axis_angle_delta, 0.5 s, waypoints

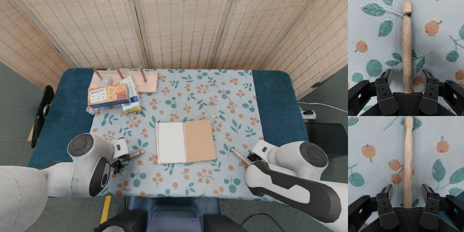R 335 -354 30, 0 0 -100, 76 -65 0, 52. L 335 273 22, 0 0 -100, -91 -41 0, 53. Camera 254 3 766, 40 3 -92, 5 -100 -1

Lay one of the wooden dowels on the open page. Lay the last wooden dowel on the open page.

right position: 0.2 -0.1 -0.6; rotation: 0.47 -0.52 -0.71 0.3; gripper: 5.2
left position: 0.0 0.1 0.0; rotation: -0.02 -0.82 0.57 0.2; gripper: 5.3
